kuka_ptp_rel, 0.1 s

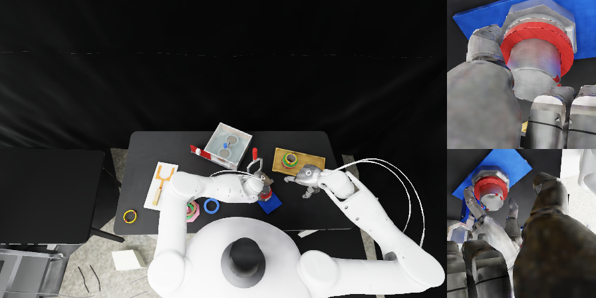R joints 76 -90 15 118 -123 18 31, 345 -272 238, 0 0 -100, -74 -67 0, 83, tips -53 -54 197, -49 -150 196, -18 -80 94, 2 -80 88, 23 -81 82. L joints 88 -3 -27 81 -86 10 -32, 384 -139 69, -3 2 -100, 84 -55 -3, 84, tips -52 55 197, -52 153 196, -17 77 97, 3 78 91, 24 78 85. Camera 8 50 1295, 45 1 -90, 0 -100 -1

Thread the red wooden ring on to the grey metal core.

R: GRIP(86.1)
L: PTP_REL {A1 0.59, A2 -0.36, A3 0.36, A4 0.95, A5 0.40, A6 0.42, A7 -0.40}
L: GRIP(87.1)
